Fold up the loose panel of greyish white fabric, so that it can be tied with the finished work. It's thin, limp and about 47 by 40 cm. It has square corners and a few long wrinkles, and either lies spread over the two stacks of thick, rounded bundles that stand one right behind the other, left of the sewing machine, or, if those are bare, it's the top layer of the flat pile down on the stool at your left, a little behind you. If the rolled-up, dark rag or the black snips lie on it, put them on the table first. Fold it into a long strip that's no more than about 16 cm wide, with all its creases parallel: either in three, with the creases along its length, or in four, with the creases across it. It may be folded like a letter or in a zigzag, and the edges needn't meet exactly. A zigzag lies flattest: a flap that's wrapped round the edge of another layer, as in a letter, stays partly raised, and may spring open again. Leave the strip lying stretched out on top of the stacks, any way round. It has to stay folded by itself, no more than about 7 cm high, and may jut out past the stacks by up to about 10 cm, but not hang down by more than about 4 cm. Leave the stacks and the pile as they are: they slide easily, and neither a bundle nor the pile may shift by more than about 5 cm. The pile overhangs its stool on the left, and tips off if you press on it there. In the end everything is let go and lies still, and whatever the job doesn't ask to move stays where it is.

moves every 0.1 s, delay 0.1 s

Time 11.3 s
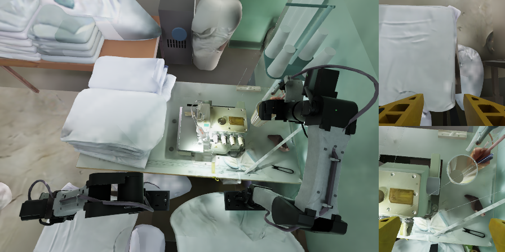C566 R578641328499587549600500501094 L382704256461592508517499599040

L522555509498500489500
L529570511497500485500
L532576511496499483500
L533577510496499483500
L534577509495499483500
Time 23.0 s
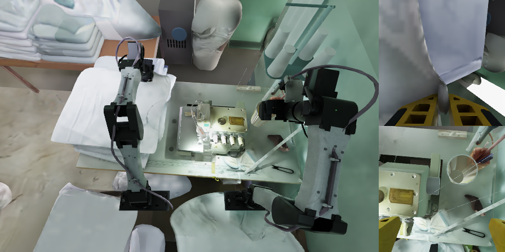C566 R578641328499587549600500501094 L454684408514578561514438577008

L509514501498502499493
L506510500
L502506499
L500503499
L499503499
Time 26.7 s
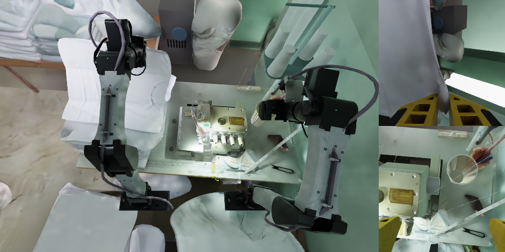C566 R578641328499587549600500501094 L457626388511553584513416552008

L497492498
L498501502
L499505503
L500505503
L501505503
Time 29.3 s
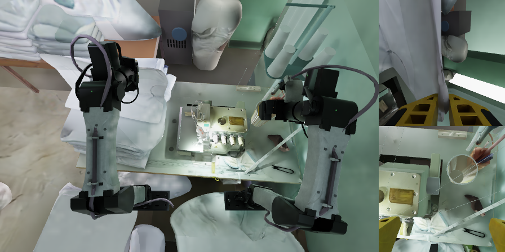C566 R578641328499587549600500501094 L453623357507557582512418556008

L493502424496501501493
L494507426497502501493
L496513428498502501493
L498525436499503501493
L500533445500503500493
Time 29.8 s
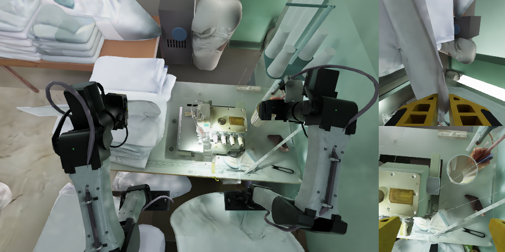C566 R578641328499587549600500501094 L448624325503561579509421561008

L504548474486505501493
L508557500472506502493
L508555532469506502493
L504548549472503504493
L502534556479501504493
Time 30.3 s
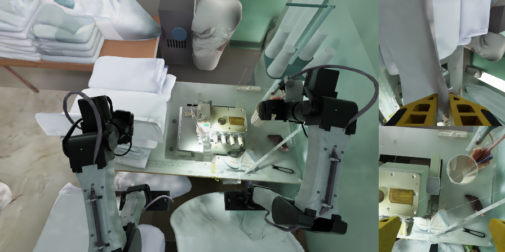C566 R578641328499587549600500501094 L450644322507580559513440579008

L502523559484500504493
L503526556487500504493
L504536551486501503493
L504545542485501502493
L503547538486501501493
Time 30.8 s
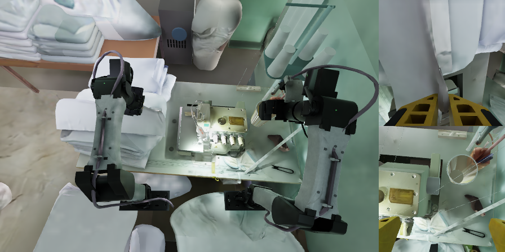C566 R578641328499587549600500501094 L452662346506594533517467593008

L503543527488501500493
L503538520489501500493
L504530513490501500493
L504525511492501500493
L504517506494501500493
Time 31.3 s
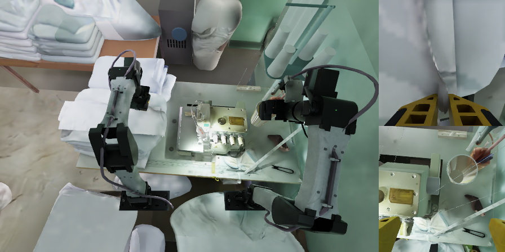C566 R578641328499587549600500501094 L452681357507599514518485597008

L503510504496501500493
L503502502
L503499501
L503497500
L503497500
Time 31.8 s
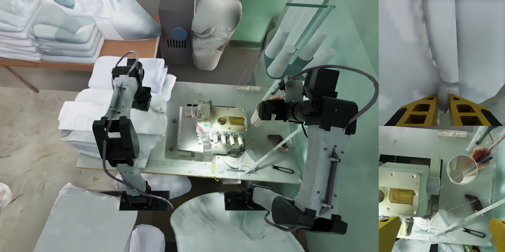C566 R578641328499587549600500501094 L452685358507599510518489598008

L503498500
L503498499
L503499500
hold
hold
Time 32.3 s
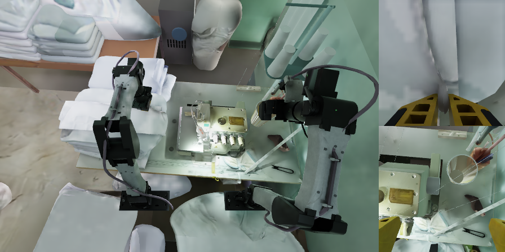C566 R578641328499587549600500501094 L453685358507599510519489598008

hold
hold
hold
L500500500500500500533
L500500500500500500533
L500500499500500500521
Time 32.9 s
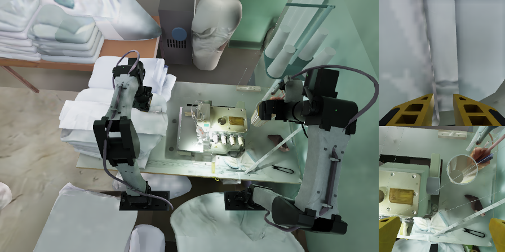C566 R578641328499587549600500501094 L453685358507599510519489598019

hold
hold
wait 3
L500492498501500500500
L500485496503500500500
L500463491507500500500
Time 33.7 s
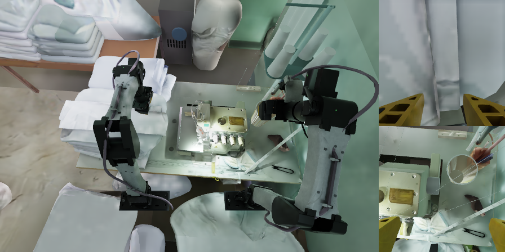C566 R578641328499587549600500501094 L453685358507599509519490598040

L500441488512500500500
L500426487516500500500
L499423489518500500500
L499442491514500500500
L499461494510500499500
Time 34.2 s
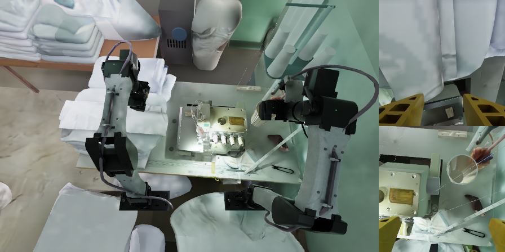C566 R578641328499587549600500501094 L453665352507598520519479596040

L499479497506500499500
L498488498504500499500
L499489498503500499500
L499489498503500499500
L499489498504500499500
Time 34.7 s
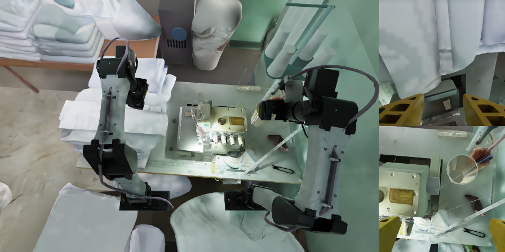C566 R578641328499587549600500501094 L453660352507597523519476595040

L499490499503500499500
L500491498503500499500
L500493499
L499496499
hold
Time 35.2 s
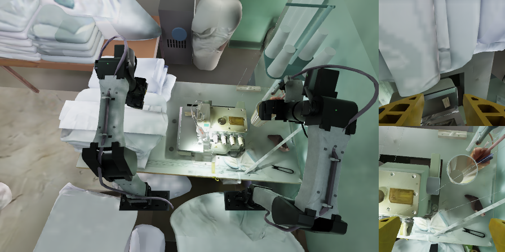C566 R578641328499587549600500501094 L453657351507596526519474595040

hold
hold
hold
hold
hold
hold
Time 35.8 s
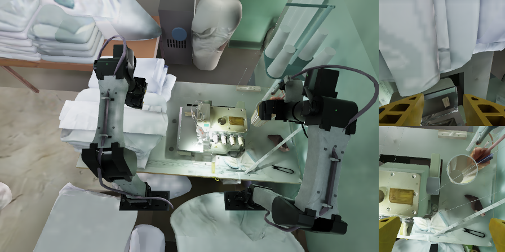C566 R578641328499587549600500501094 L453657351507596526519473594040

hold
hold
hold
hold
hold
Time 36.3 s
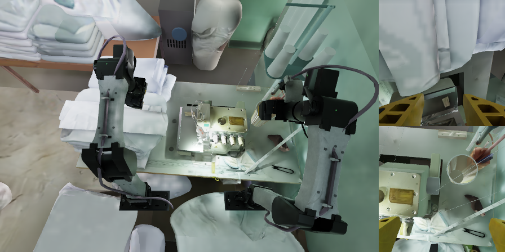C566 R578641328499587549600500501094 L453657351507596526519473594040

hold
hold
hold
hold
hold
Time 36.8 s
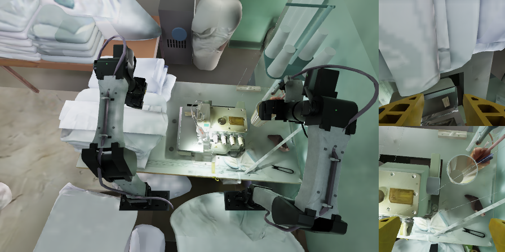C566 R578641328499587549600500501094 L453657351507596526519473594040

done
